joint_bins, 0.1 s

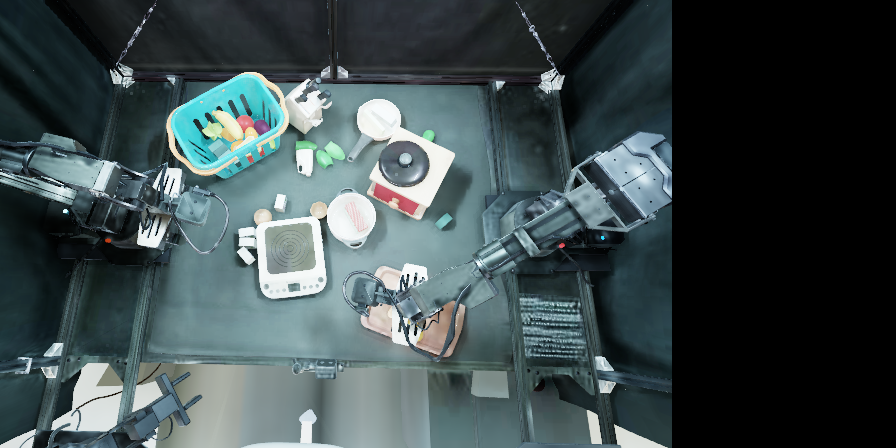R joints 30 7 22 0 60 42, -190 -165 67, 0 0 -100, -98 20 0, 56. L joints -10 -42 50 0 66 -2, -32 282 151, -4 -25 -97, 99 -16 0, 63. Camera -234 -28 876, 27 2 -96, 2 -100 -1

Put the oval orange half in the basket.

128 130 130 128 124 128 230 128 128 128 128 128 128 255
